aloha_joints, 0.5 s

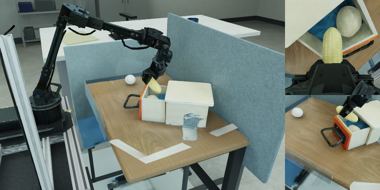R joints -11 25 -7 21 85 52, 354 -13 121, -17 41 -90, -93 -37 1, 28. Camera 73 -727 471, 30 83 -47, 94 -34 0
[-0.197, 0.443, -0.119, 0.372, 1.477, 0.906, 0.51]

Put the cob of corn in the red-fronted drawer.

[-0.237, 0.559, -0.208, 0.351, 1.452, 0.848, 0.28]
